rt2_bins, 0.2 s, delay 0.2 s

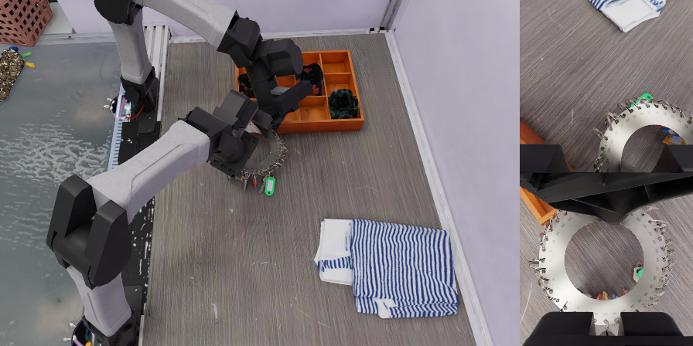R 254 17 86, 22 29 -93, 80 -60 1, 1. L 349 131 90, 28 -49 -83, -77 -63 11, 27. Camera 291 -361 832, 3 45 -89, 100 -7 0

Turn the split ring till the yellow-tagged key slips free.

0 127 128 129 146 113 128 255 128 128 128 128 128 128 255
